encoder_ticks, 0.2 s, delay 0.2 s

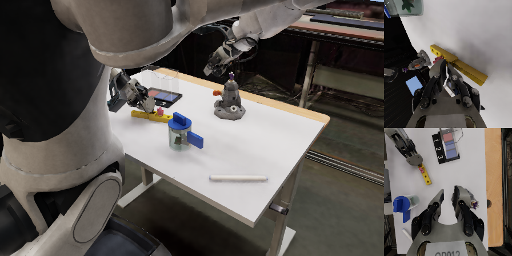R joints 15 -56 -39 -84 -5 -38 18, 470 -49 158, 4 66 -75, 100 -7 -1, 21. L joints 3 -48 53 -108 111 10 -6, 340 87 33, 26 -68 -68, -24 64 -73, 0. Camera -253 -539 490, 67 52 -53, 61 -79 0
2214,1414,1605,1087,1989,1615,2250,21,2081,1500,2645,817,3306,2157,1977,0

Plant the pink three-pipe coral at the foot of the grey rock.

2159,1373,1612,1070,1889,1599,2187,26,2084,1500,2653,821,3303,2148,1977,0
